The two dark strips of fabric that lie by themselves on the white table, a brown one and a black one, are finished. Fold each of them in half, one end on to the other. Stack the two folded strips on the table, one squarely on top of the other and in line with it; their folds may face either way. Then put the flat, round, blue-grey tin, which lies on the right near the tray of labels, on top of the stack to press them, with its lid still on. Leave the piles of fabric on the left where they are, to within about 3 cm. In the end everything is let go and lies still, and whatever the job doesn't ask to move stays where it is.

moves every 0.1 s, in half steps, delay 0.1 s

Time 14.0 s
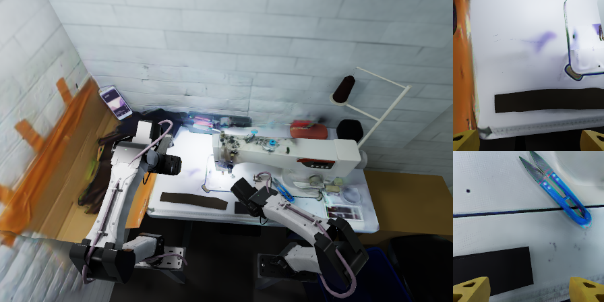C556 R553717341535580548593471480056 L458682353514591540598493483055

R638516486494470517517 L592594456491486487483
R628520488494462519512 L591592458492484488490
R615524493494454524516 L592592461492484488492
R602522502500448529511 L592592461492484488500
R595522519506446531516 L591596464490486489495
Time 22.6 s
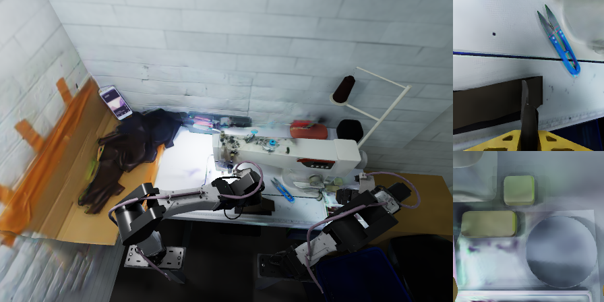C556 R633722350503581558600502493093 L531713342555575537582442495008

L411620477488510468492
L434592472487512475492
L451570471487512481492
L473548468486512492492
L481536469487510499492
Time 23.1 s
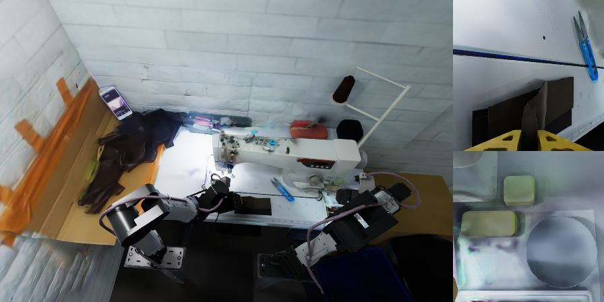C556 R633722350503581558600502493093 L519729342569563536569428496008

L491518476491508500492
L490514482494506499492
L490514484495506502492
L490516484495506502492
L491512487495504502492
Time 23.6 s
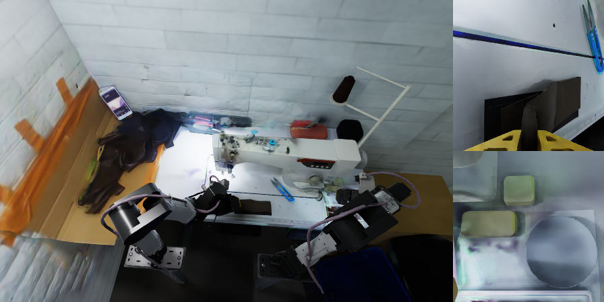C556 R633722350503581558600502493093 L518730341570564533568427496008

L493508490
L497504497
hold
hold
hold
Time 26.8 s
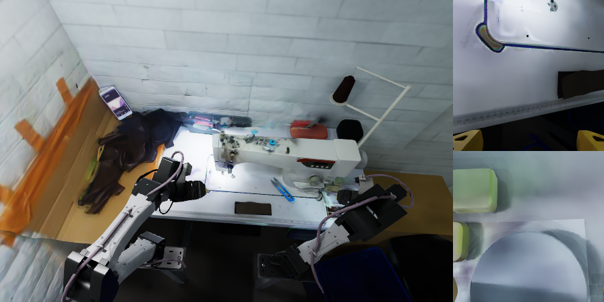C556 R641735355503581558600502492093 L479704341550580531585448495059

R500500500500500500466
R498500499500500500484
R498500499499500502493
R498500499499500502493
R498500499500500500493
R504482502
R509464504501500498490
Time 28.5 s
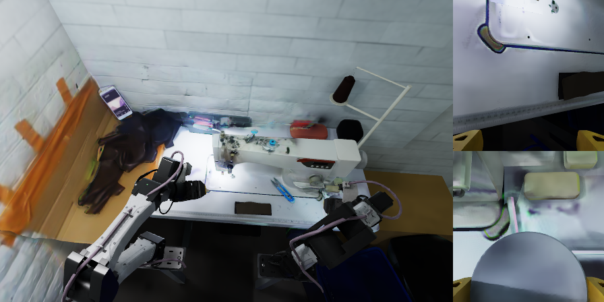C556 R610723340500582557600502497066 L478704342550581532586449495059

R337502492503462499490
R339506493502464501504
R341508492501468503500
R345512489498472504490
R346514485496476505490
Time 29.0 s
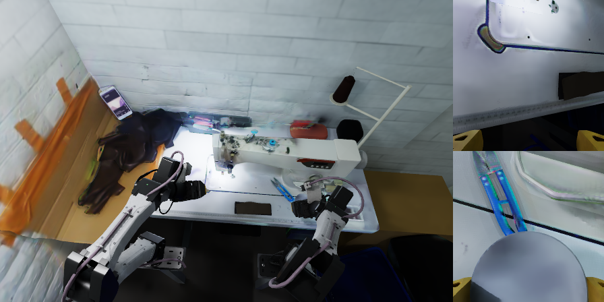C556 R575721341483580557595499530066 L478704342550581532586449495059

R352518483494478504490
R361522483492484503490
R370524487492488503504
R398532489493498501500
R424542490491504500490
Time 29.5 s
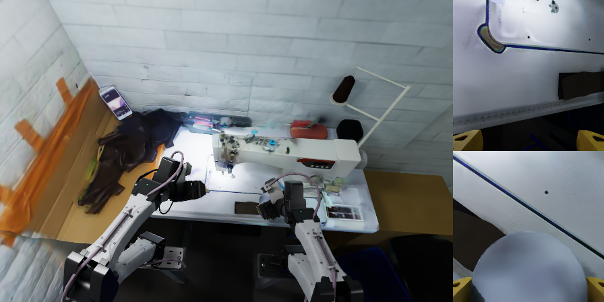C556 R541721341467579552583499555066 L478704342550581532586449495059

R462556487490512498490
R488562488491514496490
R506560487493514497504
R512554488495510496500
R513540486495508496490
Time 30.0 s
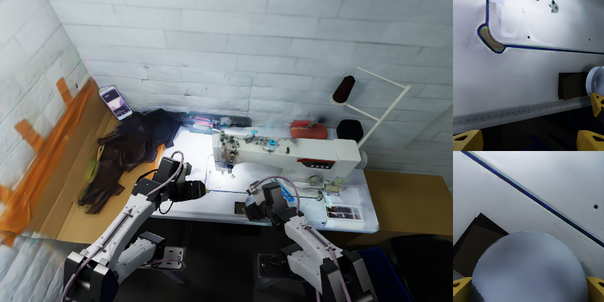C556 R534730341468581550585501553066 L478704342550581532586449495059

R511526485495504496490
R512518488
R511516490
R509514489499502497504
R511514490
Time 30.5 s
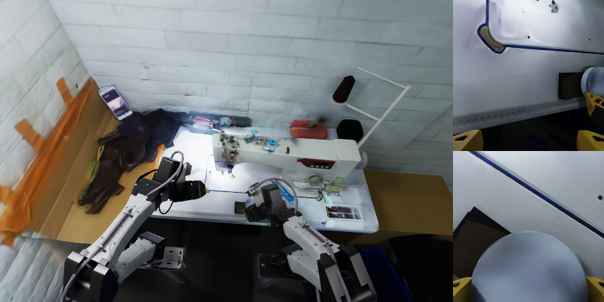C556 R534732340469582549585501552066 L478704342550581532586449495059

R508510493499502497490
R505504498
hold
R503500499502502501504
hold
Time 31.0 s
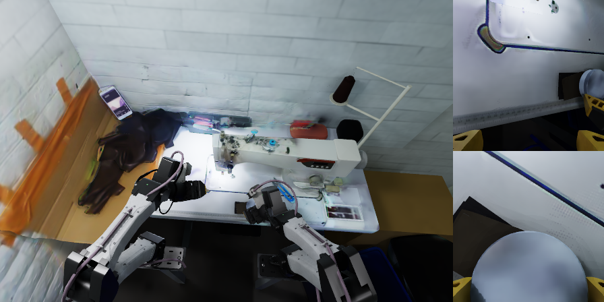C556 R535733339470582549586501552066 L478704342550581532586449495059

R500500500500500500490
hold
hold
R500500500500500500524
R500498500500500500524
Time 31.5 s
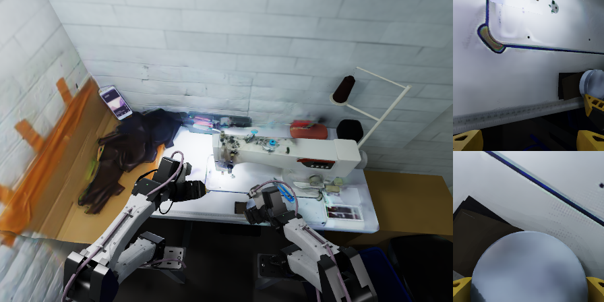C556 R535733339470582549586500552075 L478704342550581532586449495059

R498482504502500501515
R496466509
R496432514
R496398524511500505500
R502374516513500506500
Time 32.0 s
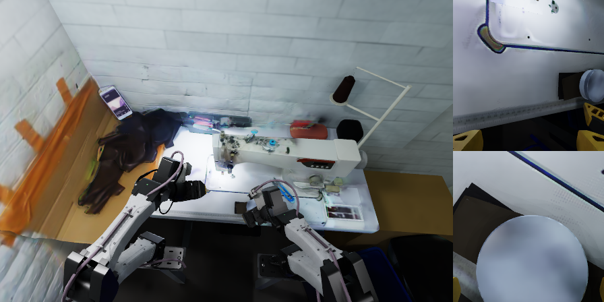C556 R536728337471584546586501552089 L478704342550581532586449495059

R511370500511500505500
R512388499509498504500
R507406503511496505500
R499440506507494503500
R495460506507494503500
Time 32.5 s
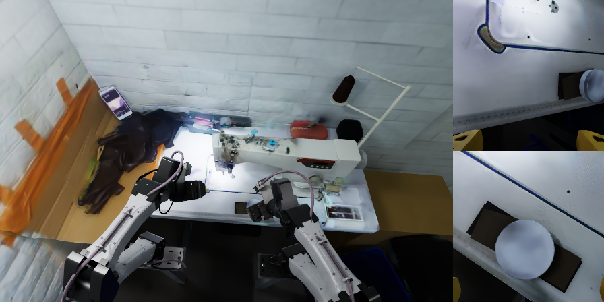C556 R539712336472584548587501549089 L478704342550581532586449495059

R492472507505494502500
R492474507505494502500
R492474507505494502500
R492474507505494502500
R495480506505496502500
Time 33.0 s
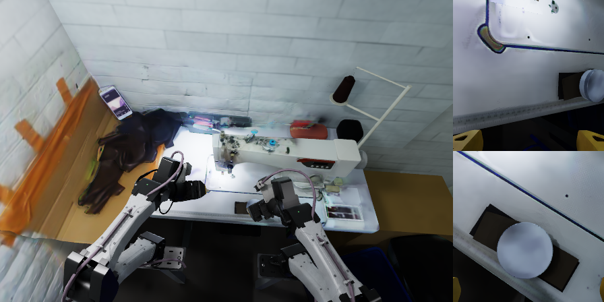C556 R539709336471583548586501550089 L478704342550581532586449495059

R497490503
R499496502
R500496500
hold
hold
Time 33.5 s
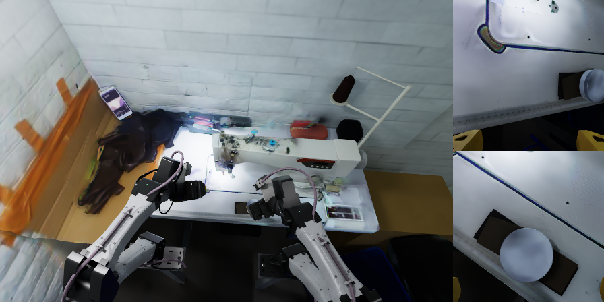C556 R538708336470582549586501551089 L478704342550581532586449495059

hold
hold
hold
hold
hold
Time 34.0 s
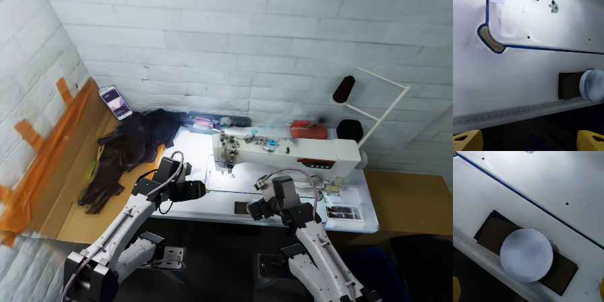C556 R538708336470582549586500551089 L478704342550581532586449495059

hold
hold
hold
hold
hold
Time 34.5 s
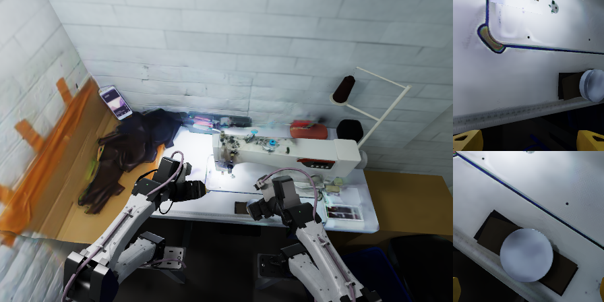C556 R538708336470582549586500551089 L478704342550581532586449495059

hold
hold
hold
hold
hold
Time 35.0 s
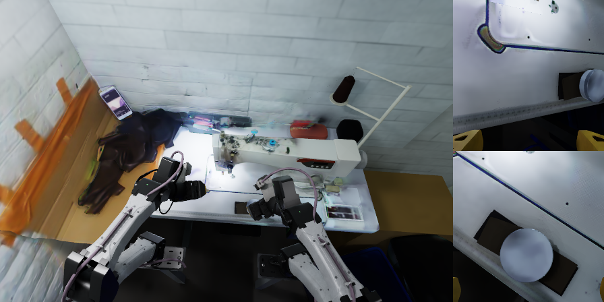C556 R538708336470582549586500551089 L478704342550581532586449495059

done
